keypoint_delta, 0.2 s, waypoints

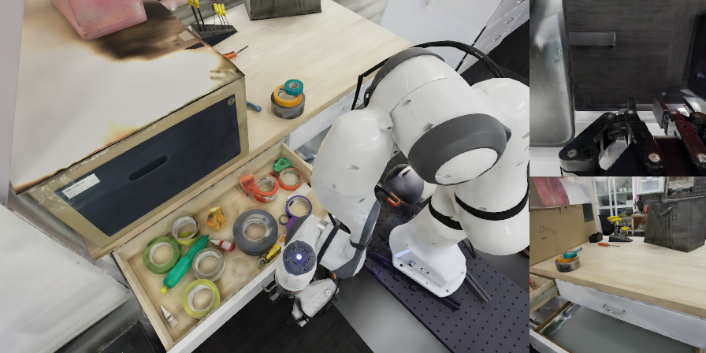R 68 932 181, -1 100 2, -77 0 -64, 28. Camera 800, 0 84 54, 100 0 0

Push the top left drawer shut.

R496501504497499498504499503
